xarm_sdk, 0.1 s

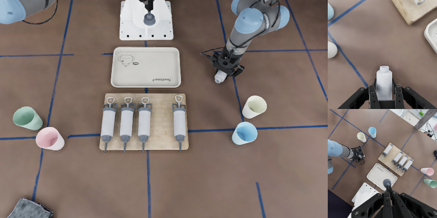R 368 17 404, 1 0 -100, 56 -83 0, 6. L 345 337 18, 0 1 -100, -61 -79 0, 47. Camera 861 11 809, -41 6 -91, 6 100 4
right.set_servo_cartesian([368.0, 16.8, 403.7, 179.8, -0.3, 34.3])
right.set_gripper_position(54)
left.set_servo_cartesian([344.6, 337.5, 18.1, -179.8, 0.2, -37.5])
left.set_gripper_position(455)

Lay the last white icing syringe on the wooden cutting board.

right.set_servo_cartesian([367.2, 16.6, 399.8, 179.9, -0.2, 34.3])
right.set_gripper_position(0)
left.set_servo_cartesian([344.6, 337.3, 19.3, -179.7, 0.1, -37.5])
left.set_gripper_position(57)
